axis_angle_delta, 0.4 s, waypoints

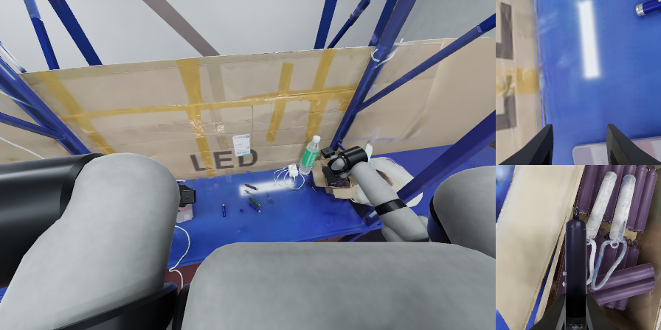R 524 -316 101, 42 -21 -88, 19 -93 32, 11. L 409 293 135, 59 -42 -69, -78 -5 -63, 32. Base. Camera 66 62 652, 70 1 -72, 0 -100 -1

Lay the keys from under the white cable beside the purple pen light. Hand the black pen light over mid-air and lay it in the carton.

right position: 3.0 -4.0 -2.0; rotation: -0.15 -0.50 -0.85 11.0; gripper: 0.0
left position: -0.2 0.0 -0.2; gripper: 3.2
base: 0.0 0.0 0.0
